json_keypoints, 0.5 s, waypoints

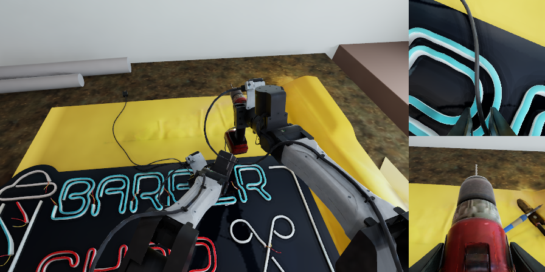R 603 -124 268, 92 9 -38, 10 -99 1, 51. L 497 41 27, 58 32 -75, 47 -88 -1, 16. Camera 115 49 706, 65 -7 -76, -10 -99 0
{"right": {"points": [493.0, -135.5, 313.4, 599.6, -88.9, 267.5, 607.0, -159.4, 267.8]}, "left": {"points": [426.6, 2.9, 116.5, 505.1, 25.2, 26.7, 488.3, 56.8, 27.1]}}

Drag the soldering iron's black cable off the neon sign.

{"right": {"points": [495.0, -135.7, 323.9, 607.3, -108.1, 288.6, 610.6, -137.8, 288.6]}, "left": {"points": [427.9, 3.0, 116.4, 501.6, 32.0, 25.8, 492.3, 49.7, 26.0]}}
